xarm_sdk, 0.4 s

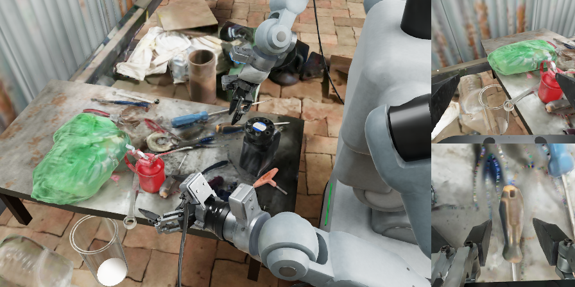R 388 -127 66, 31 16 -94, 45 -89 0, 48. L 421 331 246, 93 -26 -26, -27 -96 -4, 101. Camera 169 717 859, 21 -66 -72, -95 -31 0
right.set_servo_cartesian([388.0, -126.7, 65.5, -179.8, -20.1, 26.7])
right.set_gripper_position(406)
left.set_servo_cartesian([421.1, 330.9, 245.7, -172.2, -74.9, -23.5])
left.set_gripper_position(850)

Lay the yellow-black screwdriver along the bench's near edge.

right.set_servo_cartesian([384.3, -126.8, 63.1, -179.9, -19.9, 27.0])
right.set_gripper_position(407)
